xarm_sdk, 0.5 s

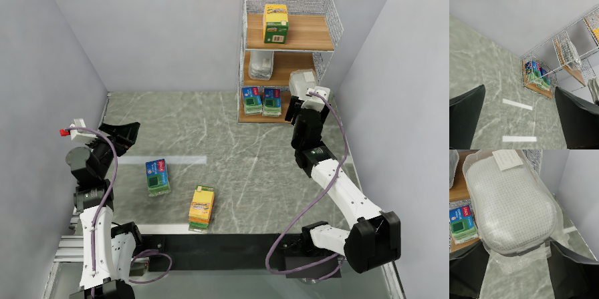R 394 -282 303, 95 -31 -9, -31 -95 2, 66. L 295 296 311, 99 -15 -2, -8 -67 73, 85. Camera -170 0 974, 51 -1 -86, 0 -100 1
right.set_servo_cartesian([393.8, -282.3, 302.6, 169.6, -84.9, -7.6])
right.set_gripper_position(663)
left.set_servo_cartesian([294.7, 295.5, 311.5, 91.7, -42.8, 80.5])
left.set_gripper_position(850)

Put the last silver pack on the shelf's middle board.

right.set_servo_cartesian([512.6, -289.0, 294.9, 171.2, -83.7, -8.7])
right.set_gripper_position(443)
left.set_servo_cartesian([294.7, 295.4, 311.5, 91.7, -42.8, 80.6])
